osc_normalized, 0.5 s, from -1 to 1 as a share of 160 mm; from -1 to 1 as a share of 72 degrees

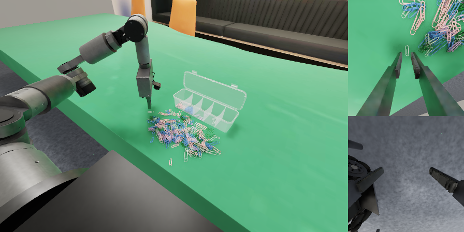R 180 -379 -498, 10 -5 -99, 5 -100 6, 92. L 498 421 41, -1 1 -100, -79 -62 0, 18. Base. Head 35 42. Camera 130 32 447, 61 43 -67, 57 -82 0

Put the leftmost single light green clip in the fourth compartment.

[0.000, 0.000, 0.000, 0.000, 0.000, 0.000, -1.00, -0.009, -0.020, -0.154, -0.001, 0.004, -0.003, 0.61, 0.000, 0.000, 0.000, 0.000, 0.000]
